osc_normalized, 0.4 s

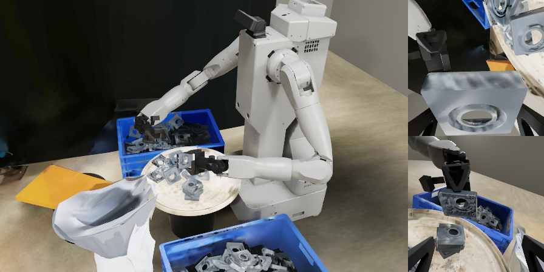R 555 -64 236, -33 94 0, 91 32 27, 89. L 468 85 199, 51 -80 -31, 15 43 -89, 76. Camera 881 1502 1352, -28 -78 -56, -94 34 0

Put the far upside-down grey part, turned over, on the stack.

[0.007, -0.006, 0.004, 0.005, -0.003, -0.006, -1.00, -0.056, 0.106, -0.079, 0.422, 0.170, 0.042, -0.20]
